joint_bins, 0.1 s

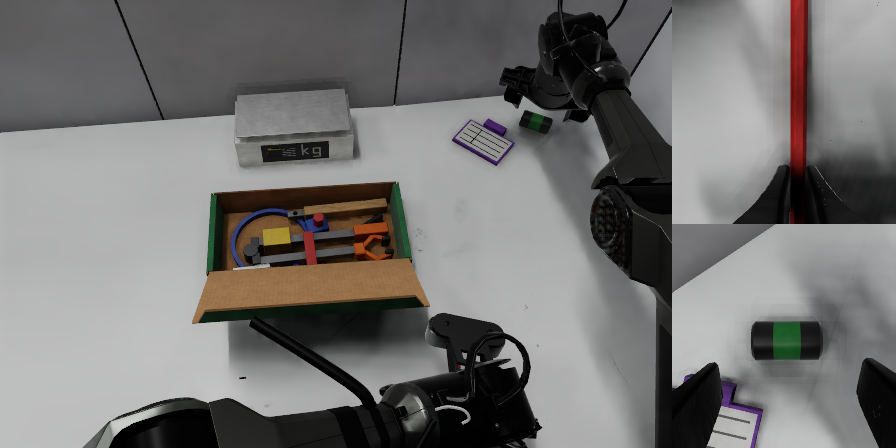R joints -5 145 -134 -14 59 32, 584 -390 73, 40 -25 -88, -51 -86 1, 69. L joints -71 136 -103 12 58 -64, 157 -164 14, 19 -4 -98, -31 -95 -2, 7. Camera 12 -8 677, 54 -6 -84, -10 -99 0

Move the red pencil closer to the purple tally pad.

128 128 128 128 128 128 179 128 128 128 128 128 128 0
